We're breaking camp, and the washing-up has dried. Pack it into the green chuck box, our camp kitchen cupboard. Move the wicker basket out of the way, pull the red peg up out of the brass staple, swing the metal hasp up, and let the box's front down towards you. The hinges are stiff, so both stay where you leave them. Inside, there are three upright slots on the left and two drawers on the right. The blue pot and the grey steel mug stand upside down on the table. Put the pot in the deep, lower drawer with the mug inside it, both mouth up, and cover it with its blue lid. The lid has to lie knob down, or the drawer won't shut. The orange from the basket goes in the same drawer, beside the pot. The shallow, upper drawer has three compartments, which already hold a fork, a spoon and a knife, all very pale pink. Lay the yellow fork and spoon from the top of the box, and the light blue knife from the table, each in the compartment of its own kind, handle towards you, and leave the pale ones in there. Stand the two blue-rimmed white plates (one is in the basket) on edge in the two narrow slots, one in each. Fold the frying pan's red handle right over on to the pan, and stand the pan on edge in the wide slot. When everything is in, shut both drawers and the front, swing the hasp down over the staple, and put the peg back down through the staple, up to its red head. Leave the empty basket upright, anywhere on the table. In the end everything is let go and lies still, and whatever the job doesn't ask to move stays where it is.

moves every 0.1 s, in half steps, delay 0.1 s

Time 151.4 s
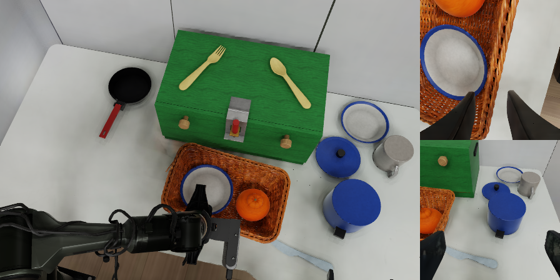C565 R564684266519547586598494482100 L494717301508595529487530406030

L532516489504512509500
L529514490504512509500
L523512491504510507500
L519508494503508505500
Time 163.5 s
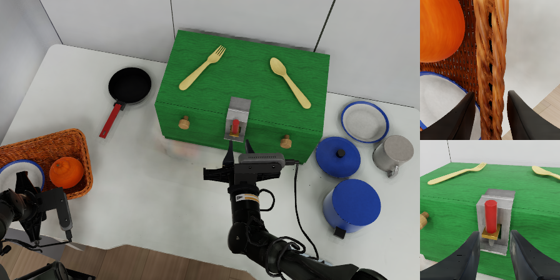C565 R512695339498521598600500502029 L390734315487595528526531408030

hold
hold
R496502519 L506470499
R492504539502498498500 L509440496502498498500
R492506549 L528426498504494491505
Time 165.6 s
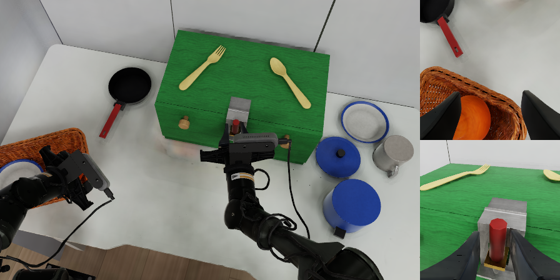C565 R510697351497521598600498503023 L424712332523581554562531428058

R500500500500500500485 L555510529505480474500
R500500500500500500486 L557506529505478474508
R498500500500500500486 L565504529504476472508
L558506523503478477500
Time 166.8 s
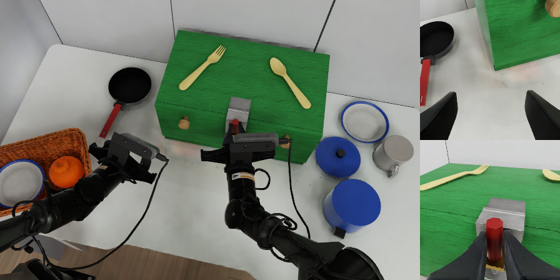C565 R510697351498521598600498503015 L455709344528563572590508457065

L529492504502486491500
L531492502502486491500
L527494502503488493500
L521494502501490494500
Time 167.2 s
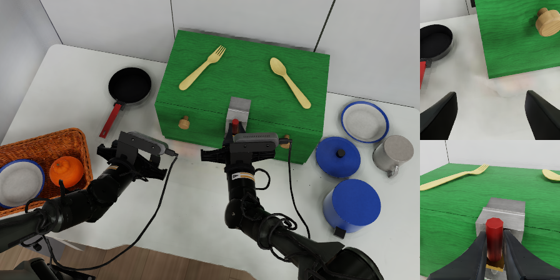C565 R510697351498521598600498503015 L459707345527561575593504463065

L519494502501490494500
L518496500501492496500
L518496500501492496500
L518496500501492496500
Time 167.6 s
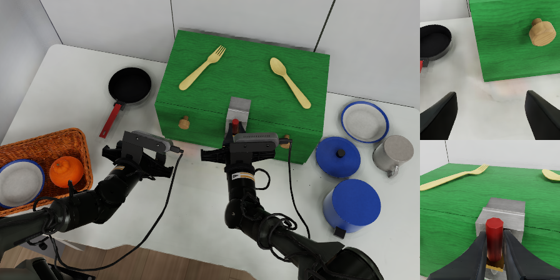C565 R510697351498521598600498503015 L462706345525560576595501468065

L515498501502494498500
L509500502
L504502501
hold
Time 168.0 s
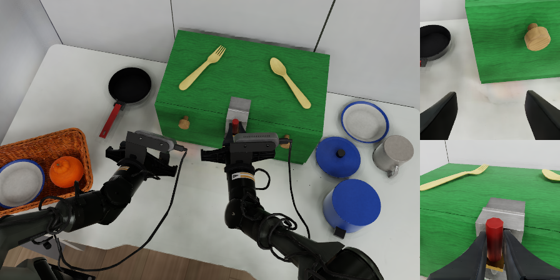C565 R510697351498521598600498503015 L464706345524560577595500470065

hold
hold
hold
hold
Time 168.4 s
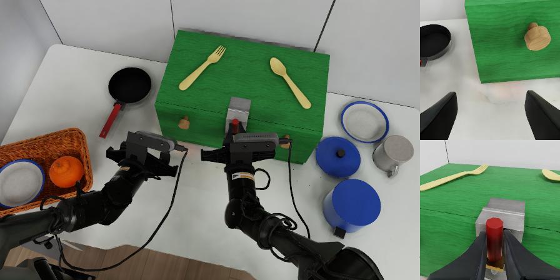C565 R510697351498521598600498503015 L464706345523559577596500471065

hold
hold
hold
R500482498
R502466498
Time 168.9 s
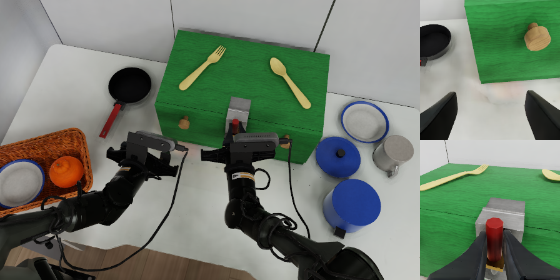C565 R511697351498521598600498503015 L464706345523559577596500471065

R502450498
R502436498
R501430496
R501432494
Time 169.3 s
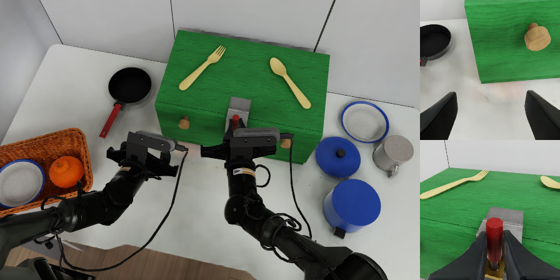C565 R510691352498522598600498502015 L464706345523559577596500471065

R502436479
R501442465
R498464451494494501490
R496484444490488502490
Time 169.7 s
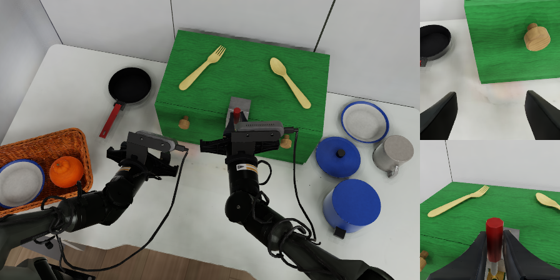C565 R510681350498521598600499503015 L464706345523559577596500471065

R492524444482480504490
R489556447474472503490
R486578454466468505490
R485586458464468505490
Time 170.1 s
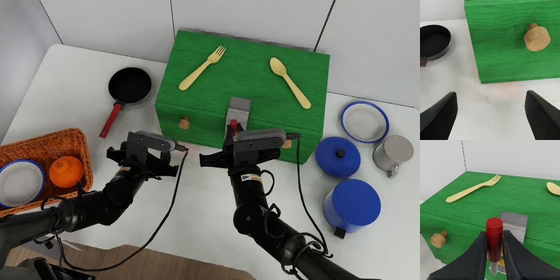C565 R508684342486530594599502514015 L464706345523559577596500471065

R486586464462470504490
R487588466460472502490
R491586467459474498490
R493590467456476497490
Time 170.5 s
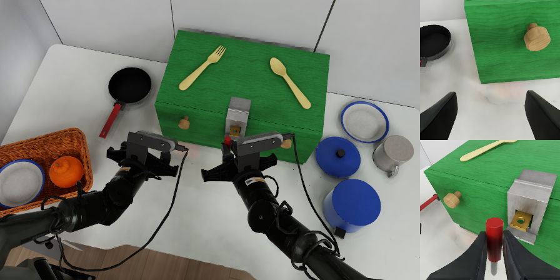C565 R506697337470547583595510528015 L464706345523559577596500471065

R497588464454478493490
R498580462454480493490
R503568454455482489490
R505562448454486487490
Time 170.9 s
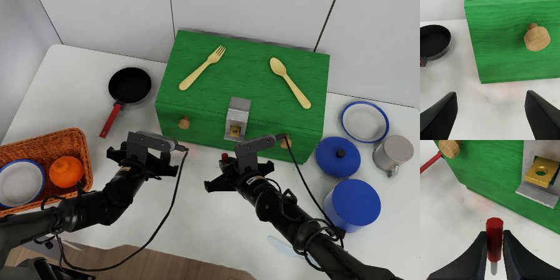C565 R505711331462569561591517538015 L464706345523559577596500471065

R514558440454488483490
R517554435455488481490
R520550430455490479490
R524546428456492476490
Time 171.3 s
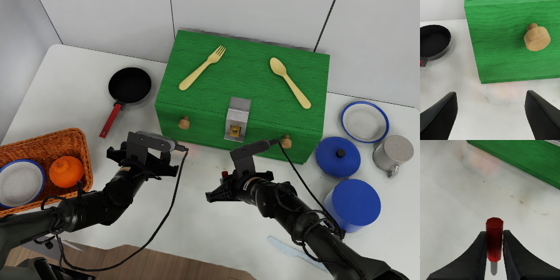C565 R506719323465584542590518539015 L464706345523559577596500471065

R526544427456494475490
R528542429457496472490
R526540427457496472490
R526540427459498470490
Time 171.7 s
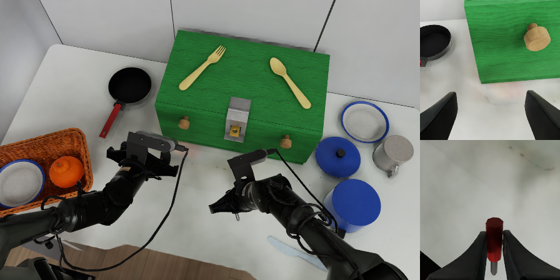C565 R510725313477595520592515537015 L464706345523559577596500471065

R527538425459498470490
R527536423459498470490
R529530424461498469490
R529528424462498467490
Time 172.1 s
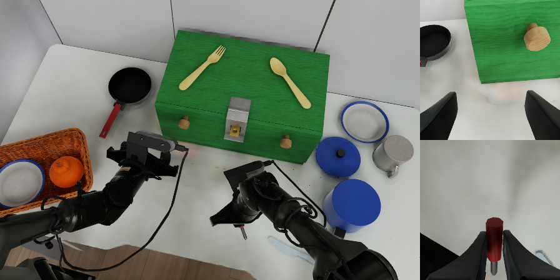C565 R514732302494600496593507536015 L464706345523559577596500471065

R525530435470498472490
R521534446475498477490
R513540465485498487490
R509538476490500492490
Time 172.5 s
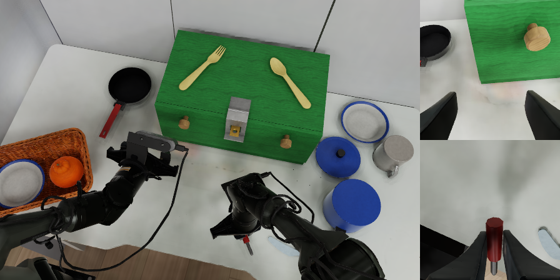C565 R517737296506598484593501536015 L464706345523559577596500471065

R506536482495500495490
R507526484
R507524484
R507522484
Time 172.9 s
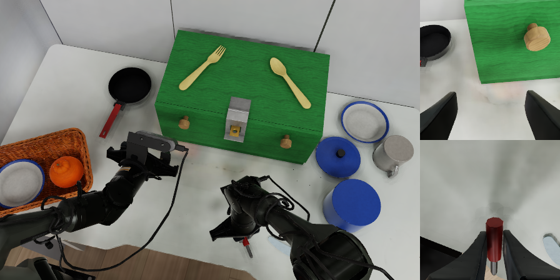C565 R517741295507598482593500536015 L464706345523559577596500471065

R506522482
R506522482
R506522482
R506522482
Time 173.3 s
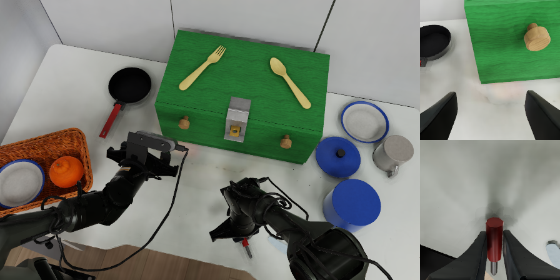C565 R517745295508598482593499536015 L464706345523559577596500471065

R507518484
R507512484
R508506482
R508504482
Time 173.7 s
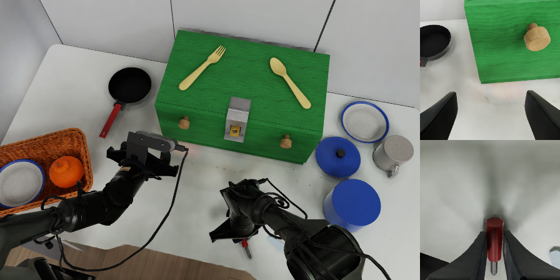C565 R517746295508598482593499536015 L464706345523559577596500471065

R508504482
R507504484
R507504484
R505504487496498499514
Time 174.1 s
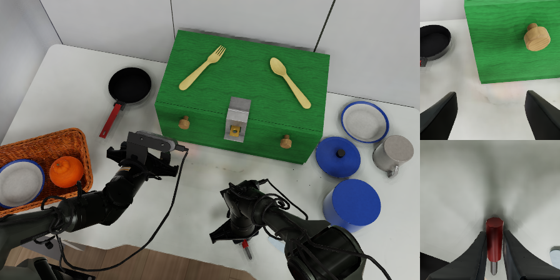C565 R517746295508598482593499536015 L464706345523559577596500471065

R506502491498500498514
R503502493498500498511
R497498505
R495496507
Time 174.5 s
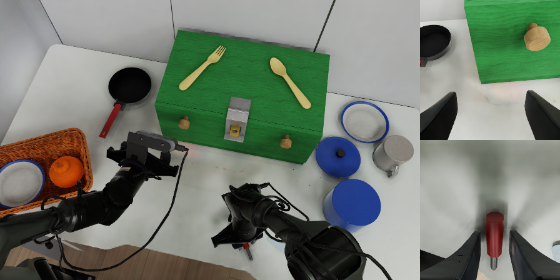C565 R518747292509598480593499536028 L464706345523559577596500471065

R495496507
R495496507
R495498507
R497498505
hold
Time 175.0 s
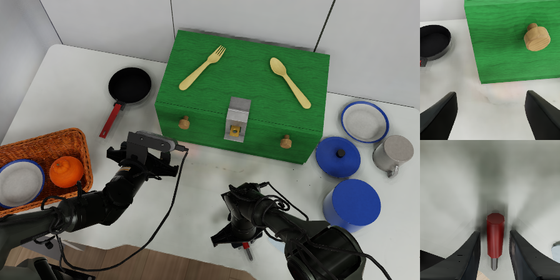C565 R518747293509598480593499536028 L464706345523559577596500471065

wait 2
R513474495500504500500 L529510504496508491500
R526448488500508500500 L557520508490518482500
R530440486500510498500 L565524509488520480500
R551448479499516496505 L566526501483522479500
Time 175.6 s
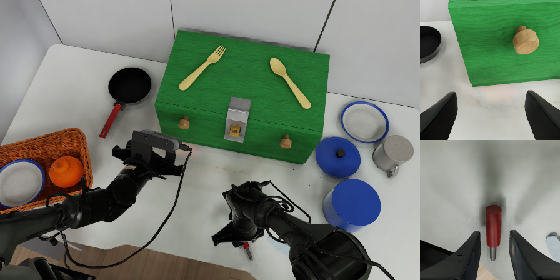C565 R519742293508598481594499535028 L470708346530559575594495466065

R568458475501522494505 L563528497482520481500
R575466476501522494500 L556526494480518484500
R578468490507524492500 L555520490479518486500
R582468503511524494500 L555516488477518488500
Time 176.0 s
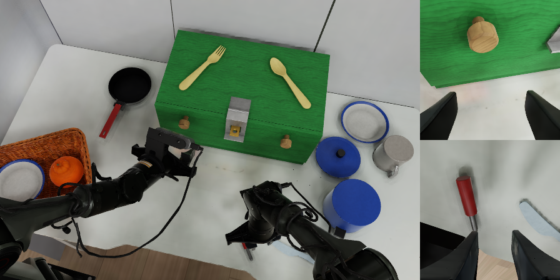C565 R527735290508598481597497525033 L481712345545562564588482456065

R577470508513524493500 L549512490480516490500
R570464522515522495507 L545506489480514494500
R564458532519520494507 L541500489479512496500
R557456537522518495500 L537496490481510498500
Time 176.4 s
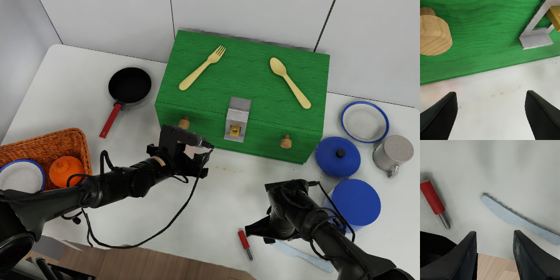C565 R539730293509599487599492512037 L490713343554566553582473450065

R548446545526516497500 L533492491482506502500
R541436551531514500500 L527492492484506501500
R526452537522510499500 L518494496489500506500
R523456532520508500500 L512494498489498508500
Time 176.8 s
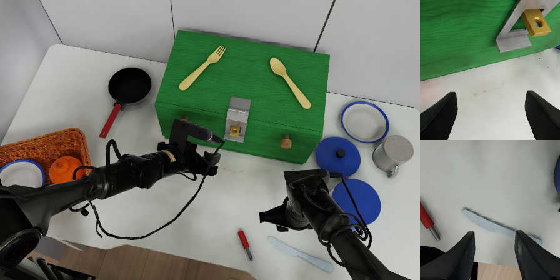C565 R545722300510600500599490503039 L496711342558569544579467448065

R526452535525510501506 L518492496492496512500
R532438546531512502506 L523486495493494516500
R530440547531510502500 L522488497495494513500
R537442549533510501500 L520488500499488515500
